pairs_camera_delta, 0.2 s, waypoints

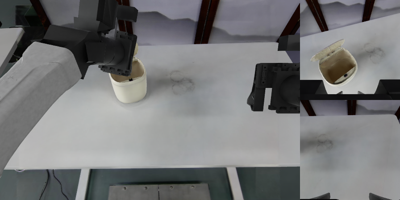R 284 5 473, 2 -19 98, 100 0 -2, 74. L -72 -85 547, 24 -18 95, 95 24 -20, 29. Camera 621, -3 -59 -81

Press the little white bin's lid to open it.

R: position x=+0 y=+0 z=+0 | L: position x=-17 y=+43 z=-23 rotation rx=-3.8 ry=-1.3 rz=-0.2 grip=+45
